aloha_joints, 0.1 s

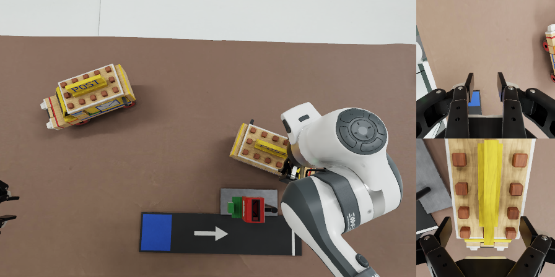R joints -42 2 62 -118 -2 119 -48, 515 -214 170, -1 0 -100, 94 -34 -1, 87. L joints 4 -32 -5 -132 -3 102 -83, 393 411 292, 1 0 -100, 100 -8 1, 36. Camera 450 10 878, 15 -2 -99, 0 -100 2
[0.065, -0.555, -0.095, -2.310, -0.057, 1.785, -1.442, 0.42, -0.726, 0.035, 1.076, -2.061, -0.033, 2.079, -0.832, 0.99]

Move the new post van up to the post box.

[0.065, -0.555, -0.095, -2.310, -0.057, 1.785, -1.442, 0.42, -0.710, 0.085, 1.078, -2.066, -0.088, 2.121, -0.776, 1.00]
